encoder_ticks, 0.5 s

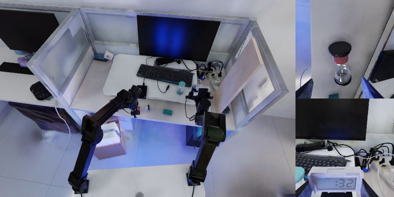R joints -16 111 49 66 -9 1, 517 -417 182, 99 -11 2, -11 -99 1, 62. L joints -36 134 122 -55 -5 -125, 451 -3 91, 33 -15 -93, 95 4 32, 65. Camera -103 -49 989, 57 -3 -82, -6 -100 0
1862,3312,2607,2802,1946,2057,62,1640,3570,3433,1425,1990,626,65

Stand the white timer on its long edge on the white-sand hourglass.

1863,3334,2600,2831,1946,2057,48,1640,3570,3433,1425,1990,626,64
